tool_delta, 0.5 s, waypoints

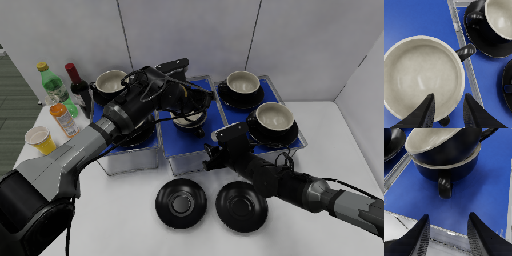R 58 548 368, -47 51 72, 86 8 50, 36. L 4 471 439, 32 79 53, 94 -34 -7, 28. Camera 732, 0 79 61, 100 0 0

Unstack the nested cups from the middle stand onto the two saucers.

R511497523498510492500 L505514515500500497501
